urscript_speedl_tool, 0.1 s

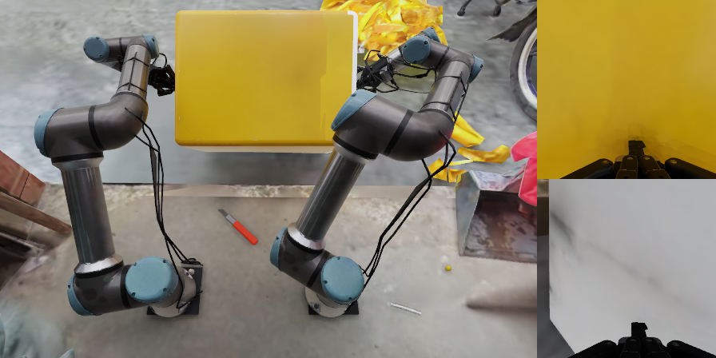R 315 892 858, -70 71 -4, -64 -61 48, 0. L -313 896 859, 91 34 -25, 41 -86 31, 1. Camera 1261, 1 88 47, 100 -1 0

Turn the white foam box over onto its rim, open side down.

speedl(in_tool([-0.012, -0.029, 0.036, 0.11, 0.18, 0.30]), a=5) # right
rq_move(255) # right
speedl(in_tool([0.019, -0.037, 0.013, 0.00, -0.03, -0.34]), a=5) # left
rq_move(255) # left
